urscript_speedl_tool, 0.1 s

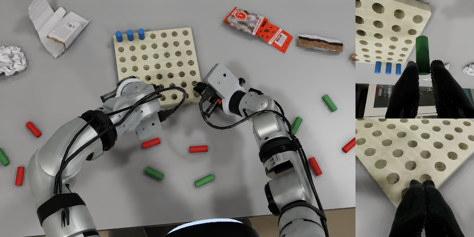R 48 940 408, -70 49 52, 58 -2 81, 0. L -108 873 373, -27 85 45, -88 -3 -47, 12. Camera 963, 0 94 34, 100 0 0

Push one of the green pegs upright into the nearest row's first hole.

speedl(in_tool([0.000, 0.000, 0.000, 0.00, 0.00, 0.00]), a=5) # right
rq_move(255) # right
speedl(in_tool([0.010, 0.002, 0.020, -0.01, -0.01, -0.05]), a=5) # left
rq_move(255) # left
